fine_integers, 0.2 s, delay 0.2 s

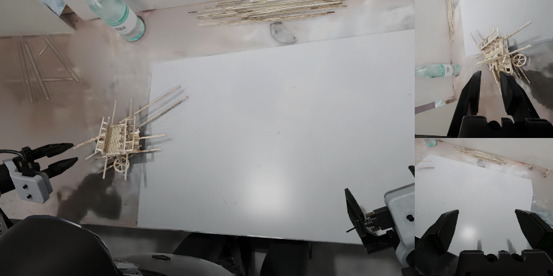R 175 -275 179, 74 33 -58, 40 -92 -1, 82. L 201 266 159, 48 -51 -71, -80 9 -60, 26. Camera 145 -187 685, 16 31 -94, 7 -95 -30
17463,-27461,17898,-25778,-5307,-13169,8180,20063,26571,15917,-17188,22577,-11617,2585

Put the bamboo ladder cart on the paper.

17463,-27462,17898,-25778,-5307,-13169,8180,21588,25891,15633,-10491,26289,-8967,2589
